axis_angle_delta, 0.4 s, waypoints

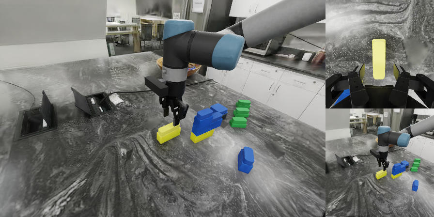R 618 137 98, 0 0 -100, 91 -40 0, 54. Camera 431 499 424, 43 -70 -58, -84 -54 4

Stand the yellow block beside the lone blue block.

position: 0.0 0.3 -5.8; rotation: 0.48 0.05 0.87 0.1; gripper: 5.4
